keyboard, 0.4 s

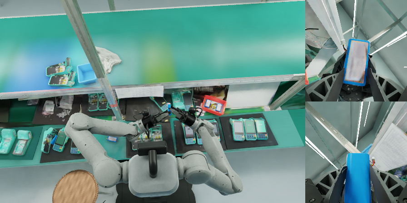R 80 965 490, -84 -38 39, 2 71 71, 36. L 75 985 469, 89 -28 36, -3 -82 -58, 37. Camera 1327, -2 88 48, 100 2 0

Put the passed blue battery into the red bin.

R> r1 s1 x14 L> w1 x12
